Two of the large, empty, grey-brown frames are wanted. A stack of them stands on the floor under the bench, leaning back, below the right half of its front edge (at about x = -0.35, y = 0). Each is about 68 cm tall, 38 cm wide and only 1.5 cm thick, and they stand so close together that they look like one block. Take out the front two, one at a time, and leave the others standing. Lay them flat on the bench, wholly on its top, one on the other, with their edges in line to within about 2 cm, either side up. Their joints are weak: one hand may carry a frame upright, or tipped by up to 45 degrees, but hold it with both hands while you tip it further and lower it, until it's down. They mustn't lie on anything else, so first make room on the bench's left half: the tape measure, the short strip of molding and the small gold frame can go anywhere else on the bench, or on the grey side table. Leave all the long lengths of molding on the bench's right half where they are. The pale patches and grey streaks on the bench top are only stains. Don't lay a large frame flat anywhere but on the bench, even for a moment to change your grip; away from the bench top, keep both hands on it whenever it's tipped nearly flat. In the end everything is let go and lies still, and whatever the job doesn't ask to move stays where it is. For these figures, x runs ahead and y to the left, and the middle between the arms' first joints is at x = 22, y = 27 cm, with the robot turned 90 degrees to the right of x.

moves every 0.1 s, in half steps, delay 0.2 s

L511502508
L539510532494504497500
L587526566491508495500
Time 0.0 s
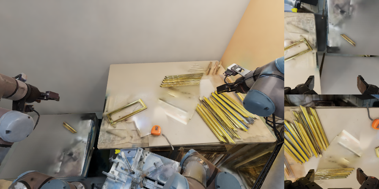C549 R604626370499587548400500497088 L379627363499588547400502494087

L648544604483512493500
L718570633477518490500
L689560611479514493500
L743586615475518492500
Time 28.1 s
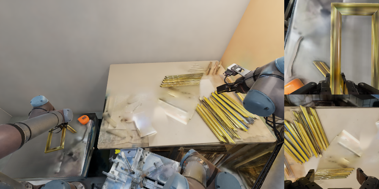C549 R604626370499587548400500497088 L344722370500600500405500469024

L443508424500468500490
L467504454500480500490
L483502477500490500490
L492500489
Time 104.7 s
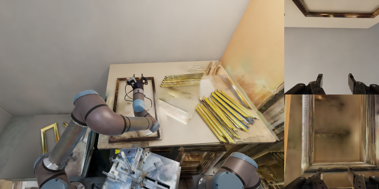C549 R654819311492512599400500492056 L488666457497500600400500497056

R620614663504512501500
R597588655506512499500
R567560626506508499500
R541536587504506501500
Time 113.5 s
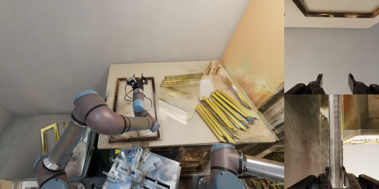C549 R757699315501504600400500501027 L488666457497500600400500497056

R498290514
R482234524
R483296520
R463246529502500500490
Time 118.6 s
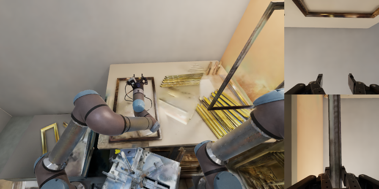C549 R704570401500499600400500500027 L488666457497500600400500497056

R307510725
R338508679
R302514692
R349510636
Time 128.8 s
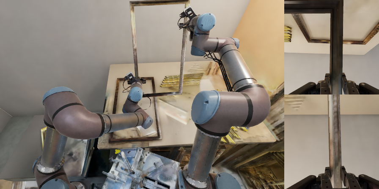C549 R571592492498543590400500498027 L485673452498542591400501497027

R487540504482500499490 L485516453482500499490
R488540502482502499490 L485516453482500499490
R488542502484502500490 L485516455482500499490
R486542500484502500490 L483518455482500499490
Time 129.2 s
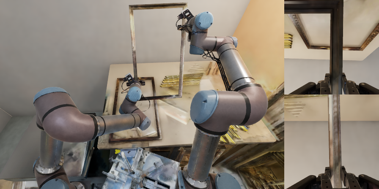C549 R569597493498549587400500498027 L484675446498548587400501497027

R486542500484502500490 L485516455484500501490
R486544500484500500490 L483518455484502501490
R486544500484500500490 L483518455484502501490
R486546498484500500490 L483518455484502500490
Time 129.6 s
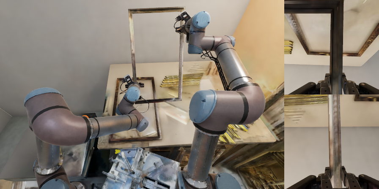C549 R568602493498555584400500498027 L482676442498554584400501496027

R486544498484500500490 L484518457484500500490
R486544498486500500490 L484518457484500500490
R486544496486500500490 L484518457484500500490
R485544496486502500490 L482518459484500500490
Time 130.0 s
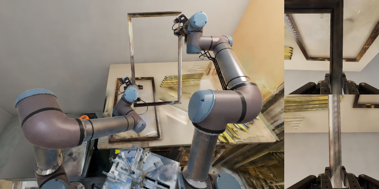C549 R565608493498561579400500498027 L480679436498560580400501497027

R485542496486502500490 L484518459486500500490
R485544496486502500490 L484518461486500500490
R485544496486502500490 L484518461486500500490
R486544496486500500490 L484518461486502500490
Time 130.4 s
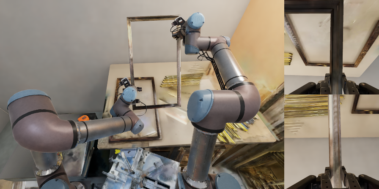C549 R563614492498566576400500498027 L478681432498565576400501496027

R486544496486500500490 L484518461486502500490
R486544496488500500490 L484518463486502500490
R485544494488500500490 L484518463486500500490
R485544494488500500490 L481518465486500500490
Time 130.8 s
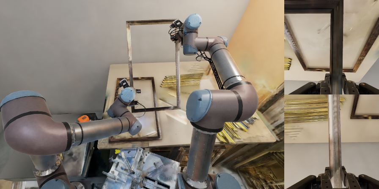C549 R562618492499569572400500498027 L476682428498568573400501497027

R485544494488500500490 L481518465486500500490
R485546494488502500490 L481518467486500502490
R485548494488502500490 L481518467488500502490
R485548494488502500490 L481518467488500502490
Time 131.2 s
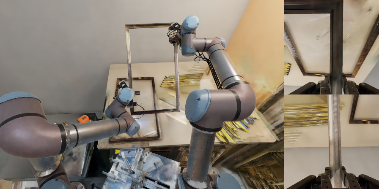C549 R560624491498573568400500498027 L474684424499572569400501497027

R485546494488500500490 L481518467488500500490
R485548494488500500490 L481518467488500500490
R485548494486500500490 L481518469488500500490
R485548494486500500490 L481518469486500500490
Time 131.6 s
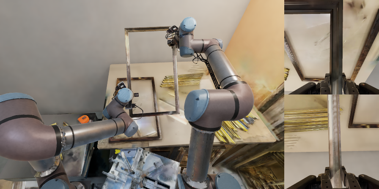C549 R557630490499577564400499498027 L472687419498576565400501497027

R487546494488500500490 L480518471488500500490
R485544494488500500490 L480518471488500500490
R485544494488500498490 L480518471488500500490
R485546494488502498490 L480518471488500500490
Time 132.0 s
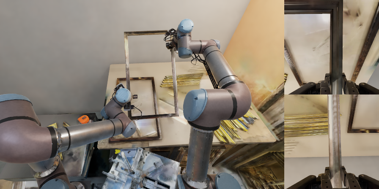C549 R555635489498580560400499498027 L470689416498579561400501496027

R485544494490502498490 L480518473488500500490
R485546494490502500490 L480518473488502500490
R485546494490502500490 L480518473488502500490
R485548494488500500490 L480518473488502500490
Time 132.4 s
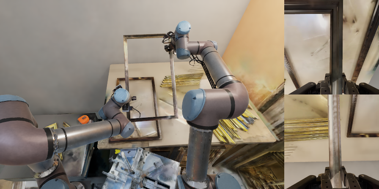C549 R553640488499583556400500498027 L468691413498582557400501496027

R487546494488500500490 L482518473488500500490
R487546494488500500490 L482518473488500500490
R485544494490500500490 L482518475488500500490
R485546494490500498490 L482518475488500500490
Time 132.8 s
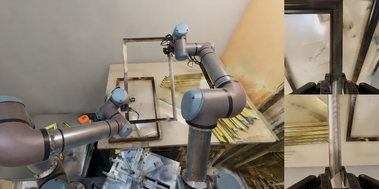C549 R551646487499585552400500499027 L466693410499585553400501497027

R485544494490500498490 L482518475490500500490
R485546494490500498490 L482518475490500500490
R485548494488502500490 L480518475490500500490
R485548494488502500490 L479518477488500500490
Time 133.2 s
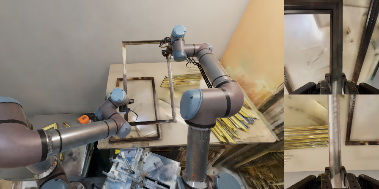C549 R549651487499587549400500498027 L464695407499587549400500497027

R485546494490502500490 L479516477488500500490
R485546494490500500490 L481516479488500500490
R485546494490500500490 L481516479488500500490
R485546496490500498490 L481518479490502500490
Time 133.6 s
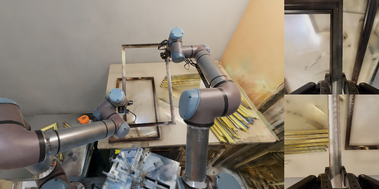C549 R547656486499589545400500499027 L462697405499589546400500497027

R485546496490500498490 L481516479490502500490
R485546496490500498490 L481516479490502498490
R485546496490500500490 L481516479490500498490
R485546494490500500490 L481518479490500498490
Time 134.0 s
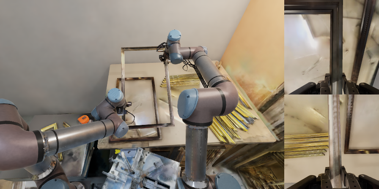C549 R545662485499591541400500499027 L460699402499591542400500497027

R485544494490502500490 L481516481490500500490
R485544494490502500490 L481518481490500500490
R485546496490502500490 L481518481490500500490
R485546496490500500490 L481518481488500500490
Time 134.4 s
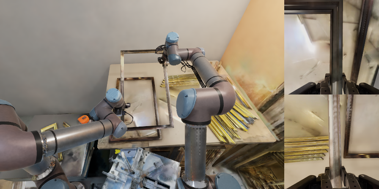C549 R543667484499593537400500499027 L458701400499592538400501497027

R485546496490500498490 L480516483488500500490
R485546496490500498490 L480516483488500500490
R485546496490500498490 L480516483490500500490
R485546496490500498490 L480516483490500500490
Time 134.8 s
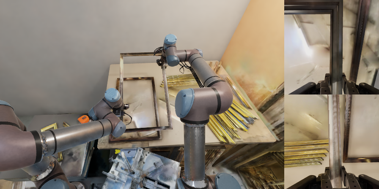C549 R541673483499594533400500499027 L456703398499594534400500497027

R485544494490500500490 L480516485490502500490
R485546494490500500490 L480516485490502500490
R485546496490500500490 L480516485490502500490
R483546495490500500490 L480518485490500500490
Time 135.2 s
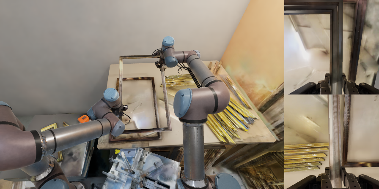C549 R539678483500596529400500499027 L453705396499595530400500497027

R483546495490502500490 L482518485490500500490
R483546495490502500490 L482518485490500500490
R483546495490502500490 L482520487490500500490
R483546495490500500490 L480520487490500498490
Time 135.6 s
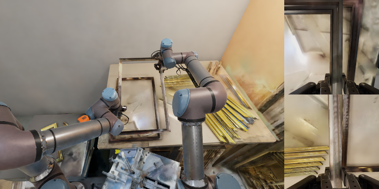C549 R537683482500597526400500499027 L452706395499596527400500497027

R483546495490500500490 L480518487490500498490
R483546495490500500490 L480518487490500498490
R483548495490500498490 L480518487490500500490
R483548495490500498490 L480518489490500500490
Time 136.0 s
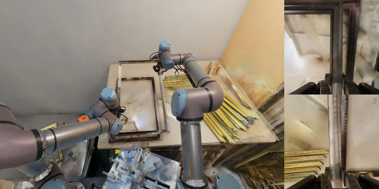C549 R535688482500598522400500499027 L449708394500597523400500497027

R485546496490500498490 L481518489490500500490
R485546496490500498490 L481518489490502500490
R485546496490500500490 L481518491490502500490
R485548496490500500490 L481518491490502500490
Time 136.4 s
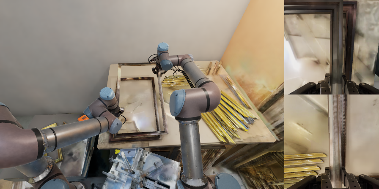C549 R533695481500598517400500499027 L447711392500598519400500497027

R485546496490500500490 L481518491490500500490
R482546497490500500490 L481518491490500500490
R482546497490502500490 L481518491488500500490
R482548497490502500490 L481518491488500500490
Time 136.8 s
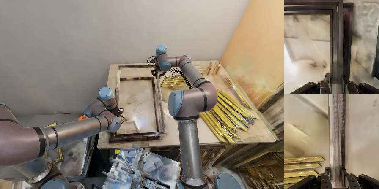C549 R531699481500599514400500499027 L445712391500599515400500497027

R483546495490502500490 L481518491490500500490
R483546495490500500490 L481518493490500500490
R482546497490500500490 L481518493490500500490
R482546497490500500490 L481518493490500500490
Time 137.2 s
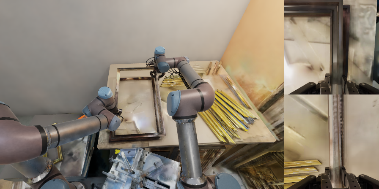C549 R529705480500600509400500499027 L443715390500599510400500497027

R484546498490500498490 L481518495490500498490
R484546498492500499490 L483518495490500498490
R486542496492500499490 L485518496490500498490
R486540496492500499490 L485516496492500501490
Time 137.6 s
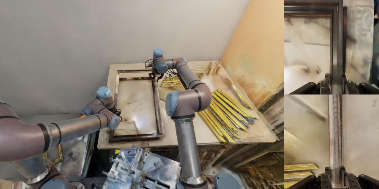C549 R526711480500600505400500499027 L440717390500600506400500497027

R488538496492500501490 L486514496492500501490
R490534498494500501490 L488512498494500501490
R490530498 L490512498
R492528499496500499490 L492512499
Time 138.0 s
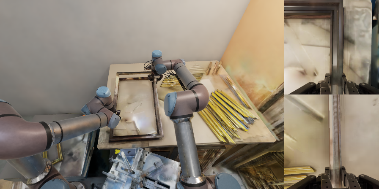C549 R525715479500600502400500499027 L439719389500600503400500497027

R494526499 L492514499496500499490
R496524497 L494514499
R496522497496502499490 L496514499
R498520498 L496514499
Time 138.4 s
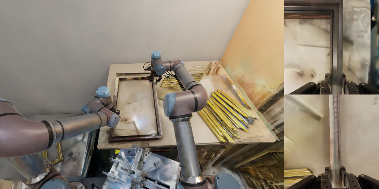C549 R524718479500600501400500499027 L438720389500600502400500497027

R498520500 L496512499
R498518498 L498512498
R498516500 L498512498
R498516500 L498510498498502500490
